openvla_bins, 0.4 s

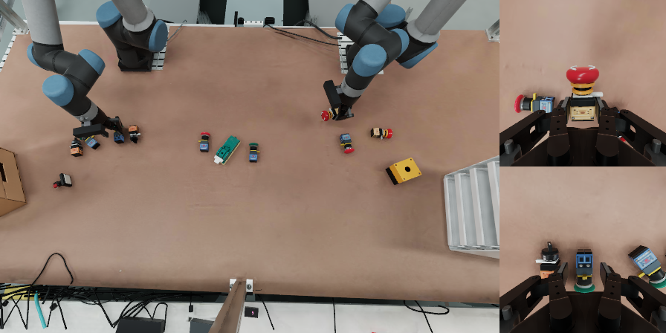R -547 -135 966, 1 31 95, -98 19 -5, 46. L 336 -209 938, 1 31 95, -23 -92 30, 34. Camera 937, -2 -31 -95

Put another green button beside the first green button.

128 133 143 128 128 128 139 38 122 130 126 106 63 1
